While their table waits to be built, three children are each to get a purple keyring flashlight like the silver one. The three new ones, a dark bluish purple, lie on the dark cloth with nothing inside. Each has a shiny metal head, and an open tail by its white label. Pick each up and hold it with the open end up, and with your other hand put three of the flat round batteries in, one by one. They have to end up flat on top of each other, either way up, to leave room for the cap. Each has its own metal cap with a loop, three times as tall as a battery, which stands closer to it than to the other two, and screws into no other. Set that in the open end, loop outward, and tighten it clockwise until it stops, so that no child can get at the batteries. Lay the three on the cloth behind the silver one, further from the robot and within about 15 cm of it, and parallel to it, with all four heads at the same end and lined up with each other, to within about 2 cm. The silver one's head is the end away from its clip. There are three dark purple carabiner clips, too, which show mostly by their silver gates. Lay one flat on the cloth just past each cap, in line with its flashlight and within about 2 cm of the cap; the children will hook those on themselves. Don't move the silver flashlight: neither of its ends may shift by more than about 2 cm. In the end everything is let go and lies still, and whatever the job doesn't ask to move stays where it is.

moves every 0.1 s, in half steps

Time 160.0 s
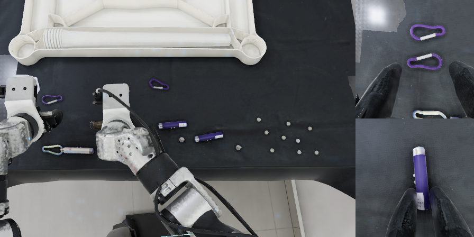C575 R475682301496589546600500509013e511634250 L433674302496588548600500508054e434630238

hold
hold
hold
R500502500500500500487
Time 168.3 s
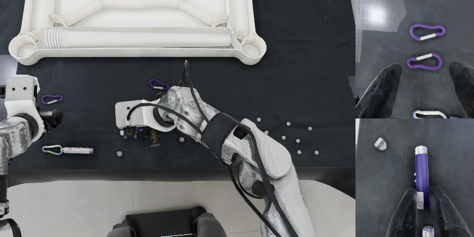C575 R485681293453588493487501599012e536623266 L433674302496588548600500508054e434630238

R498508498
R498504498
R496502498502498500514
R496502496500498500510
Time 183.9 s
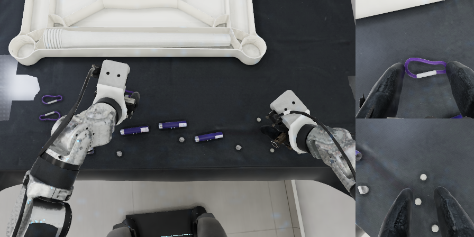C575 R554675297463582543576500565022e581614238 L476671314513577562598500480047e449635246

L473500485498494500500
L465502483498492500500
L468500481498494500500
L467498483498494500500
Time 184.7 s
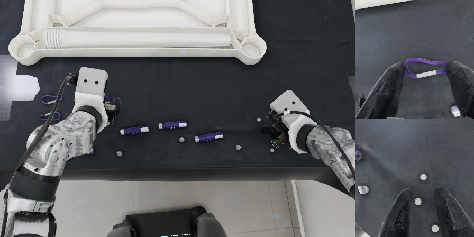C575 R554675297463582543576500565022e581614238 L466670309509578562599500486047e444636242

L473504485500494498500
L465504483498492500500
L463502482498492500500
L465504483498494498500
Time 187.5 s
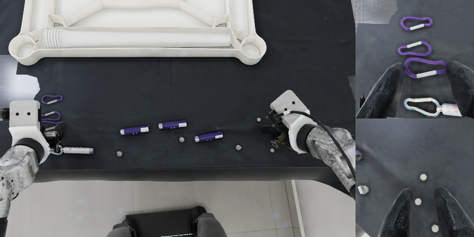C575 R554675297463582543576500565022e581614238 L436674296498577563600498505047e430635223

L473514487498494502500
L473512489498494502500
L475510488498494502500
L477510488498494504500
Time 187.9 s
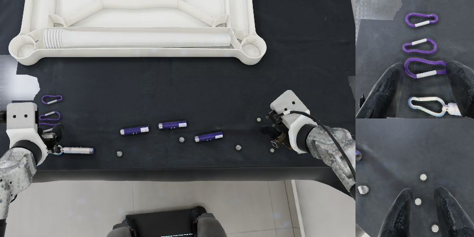C575 R554675297463582543576500565022e581614238 L435675295498577563600498506047e430635222

L479512490
L483512492
L485514491
L487516489
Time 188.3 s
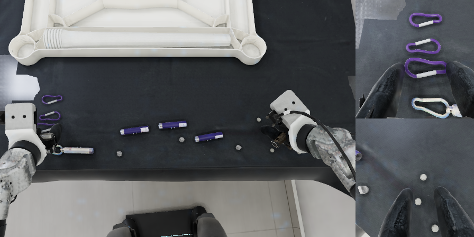C575 R554675297463582543576500565022e581614238 L434675295496577564600499507047e430635222

L487516489
L487516489
L489516491
L489518489
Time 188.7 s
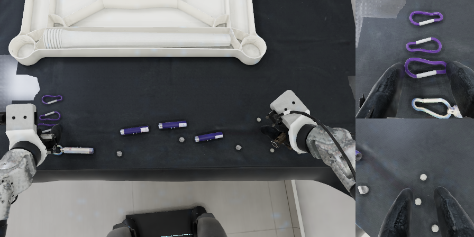C575 R554675297463582543576500565022e581614238 L434676295496577564600499507047e430635222

L489518489
L489514491
L489516489
L487516489
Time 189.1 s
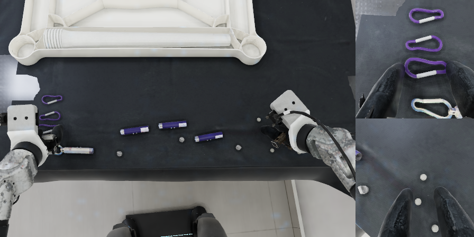C575 R554675297463582543576500565022e581614238 L434677295496577564600499507047e431636222

L487516491
L487516489
L489514489
L489510489
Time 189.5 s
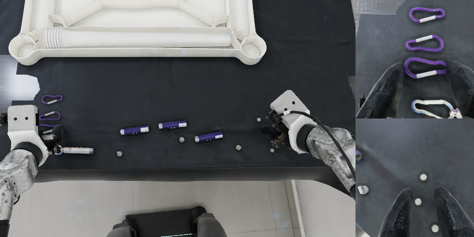C575 R554675297463582543576500565022e581614238 L434678295496577564600498507047e431636222

L489510489
L489510489
L489510489
L489506493
L492502495
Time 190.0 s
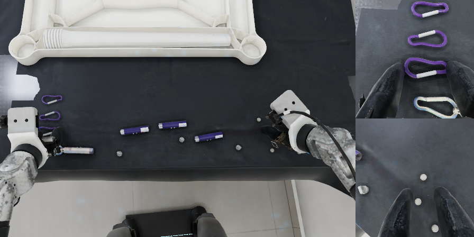C575 R554675297463582543576500565022e581614238 L433679294496578563600499508047e431636221

L494502497
hold
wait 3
L500502502
L502506502
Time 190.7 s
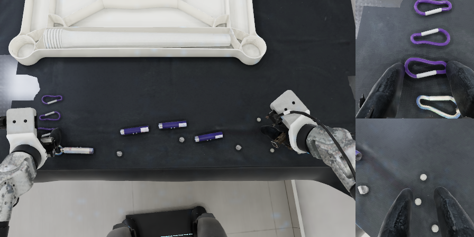C575 R554675297463582543576500565022e581614238 L432680294495578562600500509047e431636221

L504508504
L508510505
L508508503
L506504503
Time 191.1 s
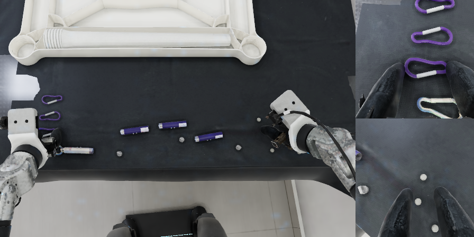C575 R554675297463582543576500565022e581614238 L432681294494578562600500509047e431636221

L506500503500502498514
L506500503500502498507
L506500503
L504500502
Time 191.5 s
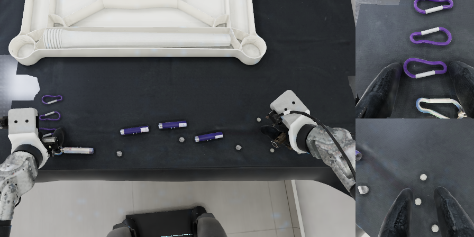C575 R554675297463582543576500565022e581614238 L432681294495578562600499509054e431636222

hold
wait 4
L502488500
L502476500
L502466498
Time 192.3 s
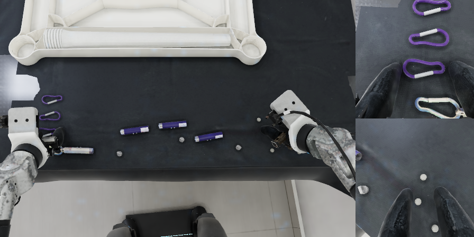C575 R554675297463582543576500565022e581614238 L433679294495578562600500508054e431636222

L502466500
L512470501498510500494
L520474502496518500494
L522476500496520500500
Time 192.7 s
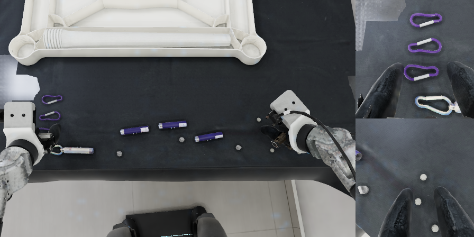C575 R554675297463582543576500565022e581614238 L434674295498578562600501503048e429633223

L531488495494524499492
L535490495494528499493
L536490497492532499500
L536492497492532501493
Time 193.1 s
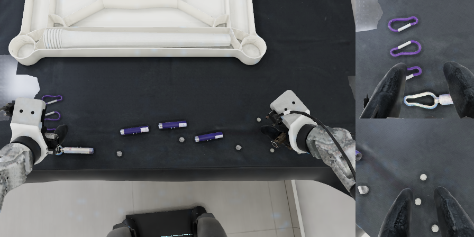C575 R554675297463582543576500565022e581614238 L440672295509580559599499486041e428630225

L535494495492532501493
L533496493492530503500
L533494495492530503495
L535496495492532503495
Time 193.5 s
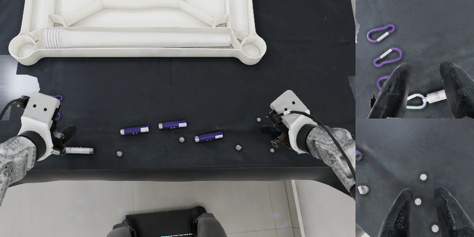C575 R554675297463582543576500565022e581614238 L446670295519582553594499467033e427626229

L531498495492530503500
L529500495494530503500
L528498497494530503500
L526498496493530505500
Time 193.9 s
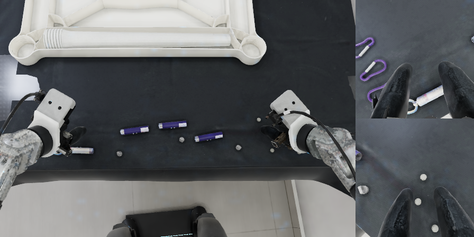C575 R554675297463582543576500565022e581614238 L453669295528584546586499450031e427623232

L528500497493530505500
L526502496493530505500
L526502498493528505500
L526502498493528505500
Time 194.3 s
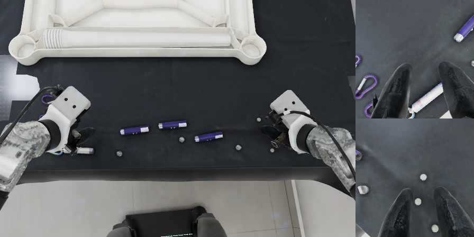C575 R554675297463582543576500565022e581614238 L458668294534587537575499434031e428621237

L528504499493528505500
L528504499495530506500
L528506499495530506500
L528506499495530506500
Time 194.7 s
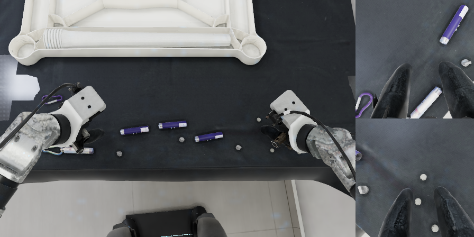C575 R554675297463582543576500565022e581614238 L464669294537588528562499421031e430619241

L530504501495528506500
L526504500497528506500
L524506500497526506500
L522506502497524506500
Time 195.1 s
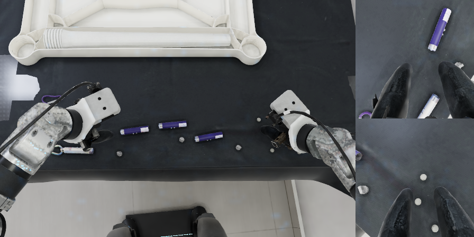C575 R554675297463582543576500565022e581614238 L469670293539590519547498412031e433618245

L520504504498520504500
L518502504500518504500
L516502504500516504500
L516500504500516504500
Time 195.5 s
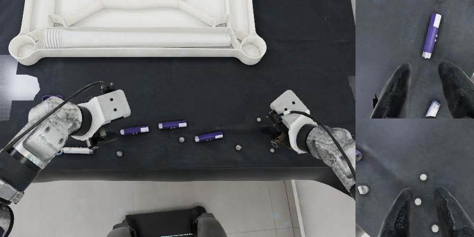C575 R554675297463582543576500565022e581614238 L473671293539591513537498407031e436618247

L514500505500514502500
L512500505500512502500
L512500505502512502500
L510498505502508502500
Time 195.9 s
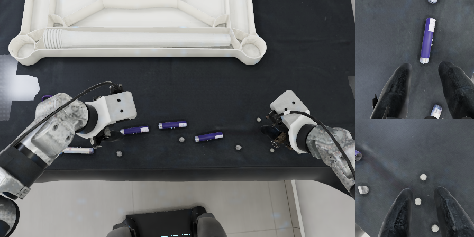C575 R554675297463582543576500565022e581614238 L475671293539592510530498405031e437618249

L510498505502508502500
L510498505500506502500
L509496507500508502500
L507496507500506500500
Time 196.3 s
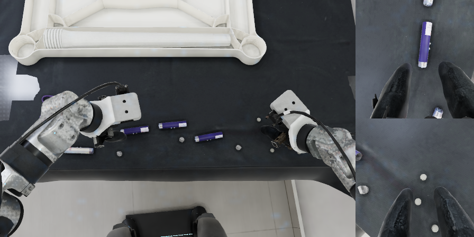C575 R554675297463582543576500565022e581614238 L476672293538592507524498403031e439618250

L507496507502506500500
L508498505502506500500
L508496505
L507496507502504502500
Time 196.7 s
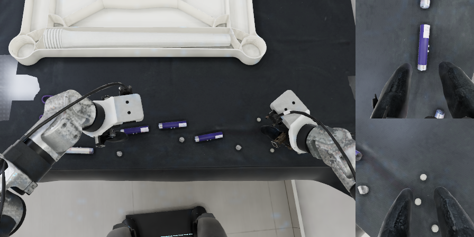C575 R554675297463582543576500565022e581614238 L477672293538592506521498402031e440618251

L507496507502504502500
L507496507502506500500
L505496507
L505496507502504500500
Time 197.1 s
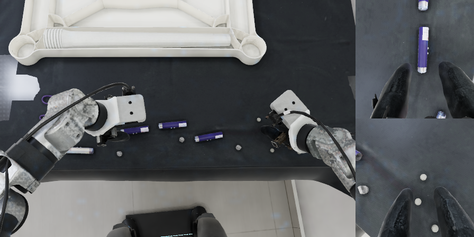C575 R554675297463582543576500565022e581614238 L478672293538593505518498402031e440618251

L507496507500504500500
L507496507500506502500
L507496507
L505496507
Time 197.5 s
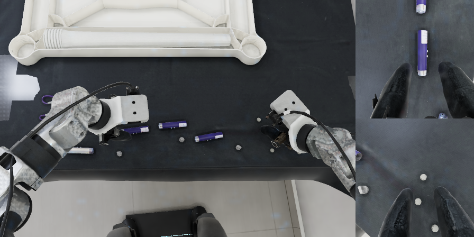C575 R554675297463582543576500565022e581614238 L479672293537593503514497401031e442617252

L504496504
L501494506
L501494506
L501494506
L501494506
L501494506
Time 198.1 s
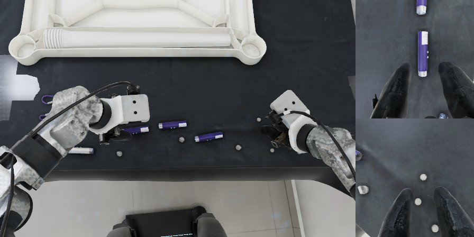C575 R554675297463582543576500565022e581614238 L480672293537593503514498401031e442617253

L500496504
hold
hold
hold
R498506504 L506508501500502500500
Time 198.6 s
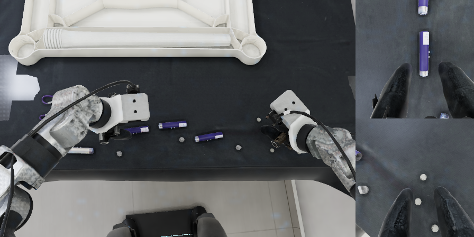C575 R554675297463582543576500565022e581614238 L479672294537593503515498401031e442617253

R495512508 L508514501
R493518511 L510520501
R493518509 L506522499500502500500
R495518508 L506524499
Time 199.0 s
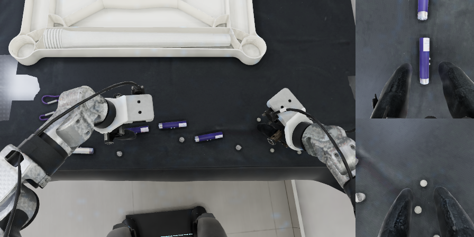C575 R553678299462582544576501565022e580617239 L482674294538593503513498401031e444619253

R497516508 L504522498
R495514508 L504520498
R495512506 L502518498500502502500
R496510504 L502516498
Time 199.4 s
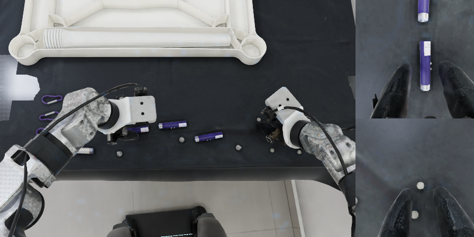C575 R553680300463582544577501564022e579619241 L483676294538593503513498401031e445620254

R496510504 L500516498
R493510505 L500516496
R493508505 L500516496
R494508503 L500514496
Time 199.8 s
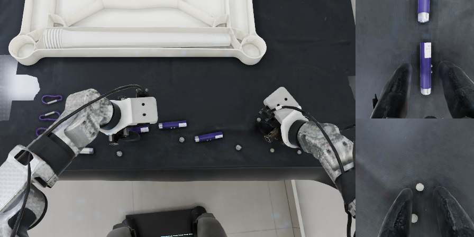C575 R553682301463582543577501564022e578620241 L483678294538593503513498401031e446621254

R494506503 L500512498
R494506503 L500512496
R494506503 L500512496
R494504501 L500512496
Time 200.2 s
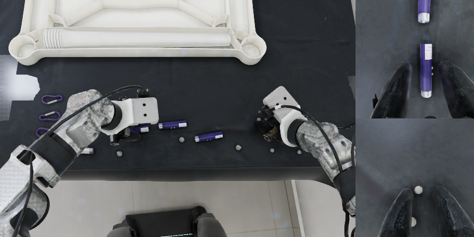C575 R553682302463582544577500564022e578621242 L484679294538593503513498401031e446621254

R494504499 L500512496
R496504498 L500512496
R496504498 L500512496
R494504497 L500512496
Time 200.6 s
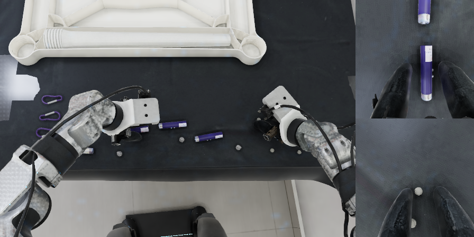C575 R552682302463582544577500564022e578621242 L484680294538593503513498401031e447622254

R496504496 L500512496
R496504496 L500512496
R498504496 L500514496
R498504496 L498514496
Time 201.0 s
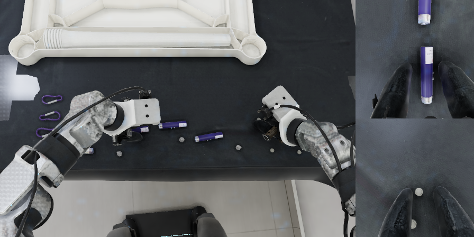C575 R552682302463582544577500564022e577621242 L484681295538593503513498401031e447622254

R498504498 L498512496
R498504498 L498508496
R498504498 L498508496
R500504496 L498506496
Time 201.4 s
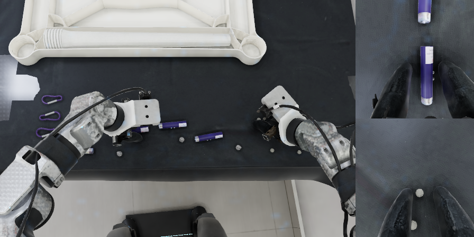C575 R552682302463582544576500565022e577621242 L484681294537593503513498401031e448623254

R500502496 L498506496
L500504498
hold
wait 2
R500502498500500500485 L500500500500500500479
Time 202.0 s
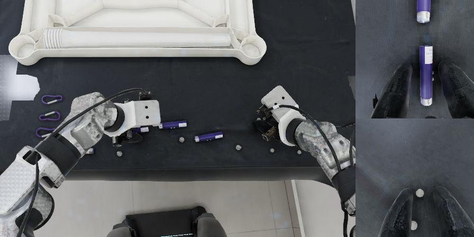C575 R552682302463582544576500565018e577621242 L484682294537593503512499401027e448623254

R502502498500500500485 L500500500500500500479
R502502500500502498492 L500500498498500500488
R504502500
hold
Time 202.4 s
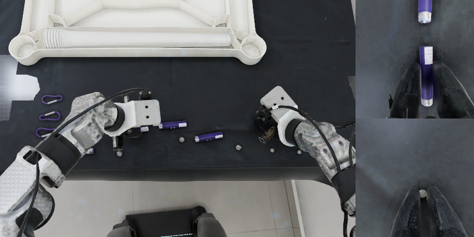C575 R551682302462581544576500565007e577621242 L484682295537593503512499401012e448623254

hold
L500500498500500500488
L500500498500500500488
L500500500500500500489
